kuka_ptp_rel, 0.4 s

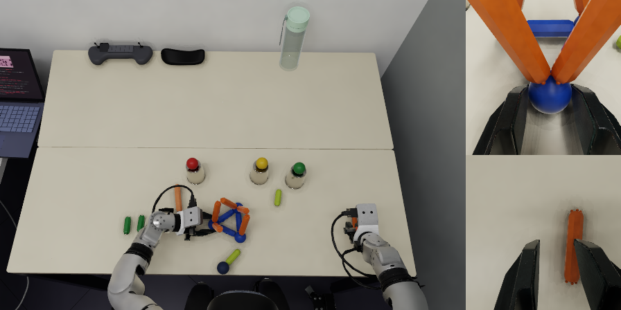R joints -22 -98 39 -6 101 27 -3, 258 -325 64, 59 -1 -80, -1 -100 1, 28. L joints -38 51 -49 28 -37 -15 -62, 284 61 20, 4 -87 -48, -100 -4 -1, 34. Camera 39 2 1020, 42 -1 -91, -4 -100 -1

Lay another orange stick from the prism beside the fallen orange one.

R: PTP_REL {A1 5.60, A2 -0.30, A3 0.92, A4 -29.97, A5 0.76, A6 -21.56, A7 -18.74}
R: GRIP(33.0)
L: GRIP(0.0)
